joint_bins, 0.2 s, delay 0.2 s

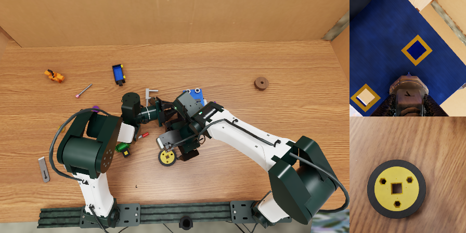R joints 39 103 67 -44 -30 -75, 223 34 91, -18 47 -86, 90 43 4, 89. L joints -14 120 42 59 56 -120, 374 19 90, 31 -93 -18, 72 10 69, 18. Camera 62 39 785, 37 -2 -93, -3 -100 1

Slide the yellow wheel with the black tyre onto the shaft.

129 128 127 130 129 128 254 128 128 128 128 128 128 21
